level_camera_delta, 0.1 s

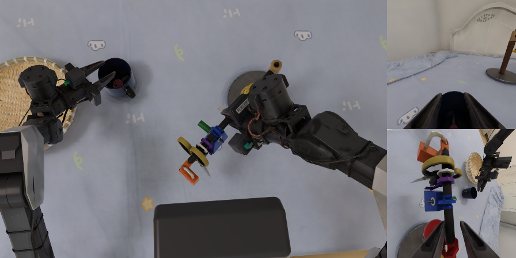R 76 767 210, -51 79 35, -56 -61 56, 25. L -222 871 362, 65 34 67, 71 2 -70, 36. Camera 1002, 0 97 23, 100 0 0

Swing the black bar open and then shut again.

R477502524494512509499 L500500500500500500501
